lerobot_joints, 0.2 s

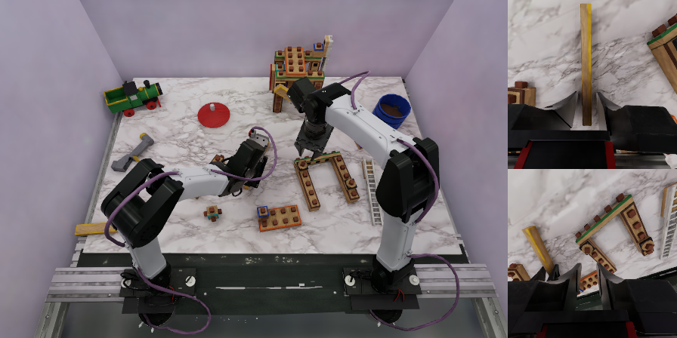R joints 29 113 102 -70 13 56, 349 -120 118, 22 -13 -97, -46 -89 1, 32. L joints -42 103 53 2 -13 -13, 330 50 19, 63 -28 -73, -41 -91 0, 38. Camera -107 49 848, 48 -1 -88, -1 -100 0
{"right_j1.pos": 29.4, "right_j2.pos": 113.2, "right_j3.pos": 101.9, "right_j4.pos": -69.8, "right_j5.pos": 13.0, "right_j6.pos": 55.9, "right_grip.pos": 37, "left_j1.pos": -42.5, "left_j2.pos": 103.1, "left_j3.pos": 52.7, "left_j4.pos": 2.2, "left_j5.pos": -12.6, "left_j6.pos": -12.7, "left_grip.pos": 44}

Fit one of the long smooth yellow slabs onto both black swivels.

{"right_j1.pos": 29.4, "right_j2.pos": 113.2, "right_j3.pos": 101.9, "right_j4.pos": -69.8, "right_j5.pos": 13.0, "right_j6.pos": 55.9, "right_grip.pos": 38, "left_j1.pos": -41.8, "left_j2.pos": 104.3, "left_j3.pos": 54.4, "left_j4.pos": 3.3, "left_j5.pos": -11.9, "left_j6.pos": -12.4, "left_grip.pos": 44}
